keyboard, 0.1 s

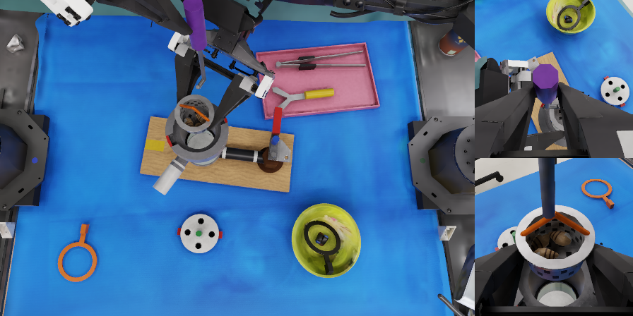R -43 447 164, -46 38 -80, -87 1 50, 45. L -38 260 188, 62 68 -38, -51 -2 -86, 16. Camera 668, 3 98 21, 100 -3 0

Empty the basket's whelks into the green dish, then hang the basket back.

R> d15 w4 i1 l1 x45 L> x16
